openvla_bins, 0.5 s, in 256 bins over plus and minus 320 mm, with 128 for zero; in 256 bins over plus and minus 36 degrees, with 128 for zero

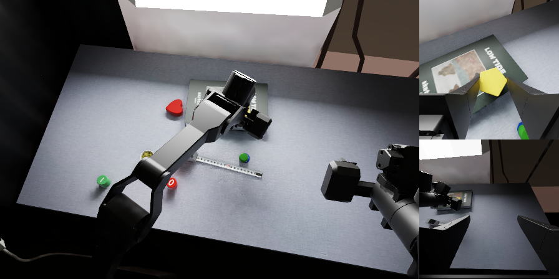R 284 50 488, 11 -39 91, 99 14 -6, 86. L 93 -81 782, 36 -17 92, 83 50 -23, 42. Camera 745, 0 -43 -90

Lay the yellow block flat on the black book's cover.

128 128 128 128 128 128 255 129 128 131 128 128 128 91
